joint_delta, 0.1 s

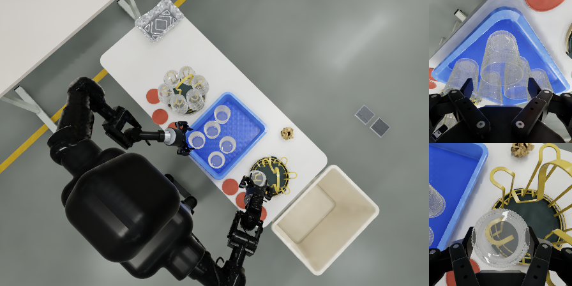R joints 5 -51 53 93 -120 21 2, 357 -279 153, 58 22 -79, 37 -93 0, 69. L joints -35 30 12 -95 118 2 31, 271 51 125, 41 -33 -85, 63 77 0, 87. Camera 211 -150 1388, 9 9 -99, 72 -70 0

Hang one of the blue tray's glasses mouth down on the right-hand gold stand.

R502505496495497499503486 L500500500500500500500501
